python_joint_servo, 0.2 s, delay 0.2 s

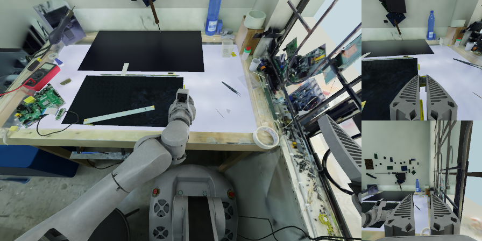R joints -147 -2 10 -168 10 -5 5, 374 -227 312, 99 9 -7, 9 -100 0, 59. L joints 55 28 44 -104 -52 27 45, 654 71 20, 86 -8 -50, -9 -100 0, 19. Camera 233 75 551, 49 2 -87, 4 -100 -1
right.servo_j([-2.565, -0.033, 0.180, -2.935, 0.175, -0.092, 0.090])
right.gripper.move(0.059)
left.servo_j([0.956, 0.496, 0.763, -1.813, -0.904, 0.470, 0.787])
left.gripper.move(0.019)

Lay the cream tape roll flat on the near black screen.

right.gripper.move(0.060)
left.servo_j([0.967, 0.478, 0.747, -1.811, -0.885, 0.483, 0.779])
left.gripper.move(0.033)
